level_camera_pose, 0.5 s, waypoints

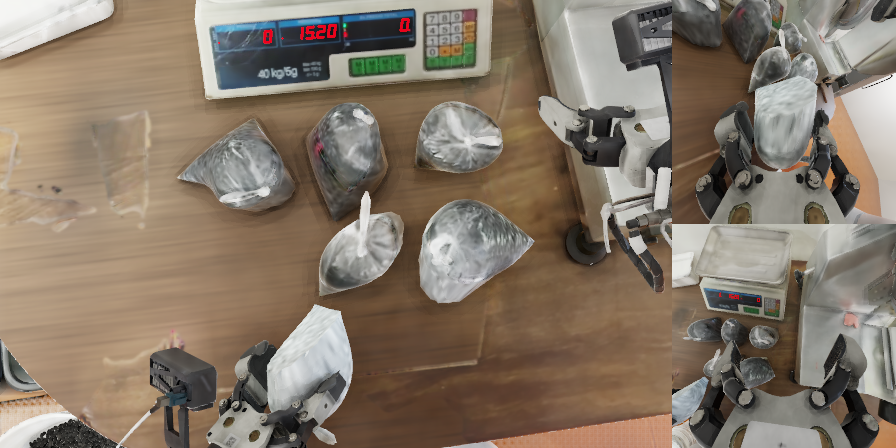R 233 597 254, -21 58 79, 97 0 26, 119. L -31 768 20, 57 27 77, 70 -66 -29, 80. Camera 875, 0 98 22, 100 0 0
R558649313479558579597500526119 L492692255557527577570434471080

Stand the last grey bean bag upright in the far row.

L486690260548521585533406504040
